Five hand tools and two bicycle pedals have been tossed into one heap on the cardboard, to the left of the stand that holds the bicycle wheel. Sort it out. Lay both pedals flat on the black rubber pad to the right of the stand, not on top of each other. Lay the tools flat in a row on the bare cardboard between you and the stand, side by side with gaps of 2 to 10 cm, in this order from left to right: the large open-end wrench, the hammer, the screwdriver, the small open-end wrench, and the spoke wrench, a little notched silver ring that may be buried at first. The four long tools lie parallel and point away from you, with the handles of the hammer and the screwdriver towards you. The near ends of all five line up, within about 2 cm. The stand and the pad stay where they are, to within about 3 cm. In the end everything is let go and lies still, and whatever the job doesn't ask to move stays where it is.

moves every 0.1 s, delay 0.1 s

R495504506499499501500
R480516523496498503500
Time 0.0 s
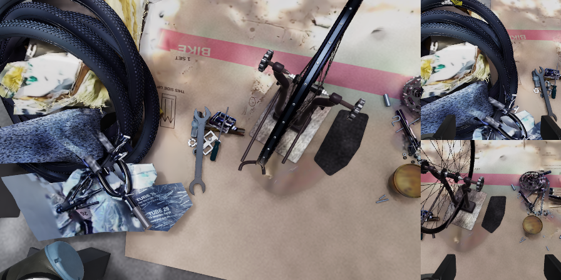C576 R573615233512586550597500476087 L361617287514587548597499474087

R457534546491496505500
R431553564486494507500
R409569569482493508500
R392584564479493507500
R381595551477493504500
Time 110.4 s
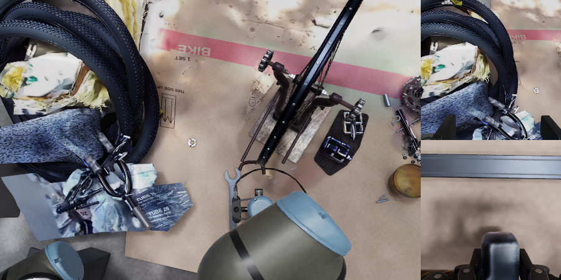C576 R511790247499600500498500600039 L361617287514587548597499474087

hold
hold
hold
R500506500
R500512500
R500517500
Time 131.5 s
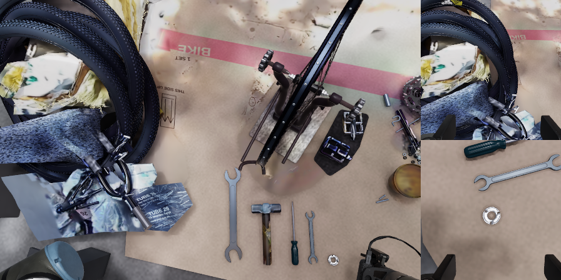C576 R588766200483598504526501597088 L361617287514587548597499474087

done
